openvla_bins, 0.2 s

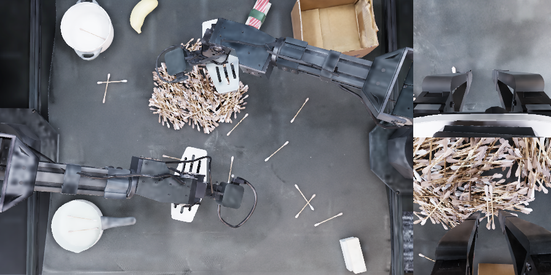R 39 -160 818, 3 5 100, -21 -98 6, 21. L -47 98 831, -1 5 100, -21 98 -5, 28. Camera 858, -1 -5 -100

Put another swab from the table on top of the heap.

133 130 122 128 128 124 90 117 113 131 128 128 128 112
